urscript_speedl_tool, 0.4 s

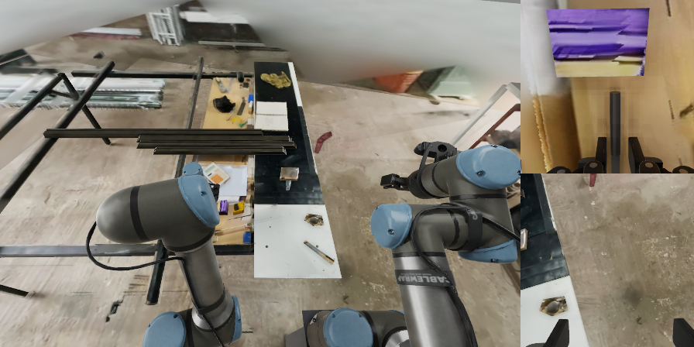R 433 549 384, 15 87 46, 96 -1 -30, 88. L -256 998 563, 0 100 -1, 2 -1 -100, 21. Camera 1027, 2 78 62, 100 -2 0

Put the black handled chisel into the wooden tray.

speedl(in_tool([0.000, 0.000, 0.000, 0.00, 0.00, 0.00]), a=5) # right
rq_move(0) # right
speedl(in_tool([0.075, 0.036, -0.230, 0.01, 0.00, 0.09]), a=5) # left
rq_move(170) # left
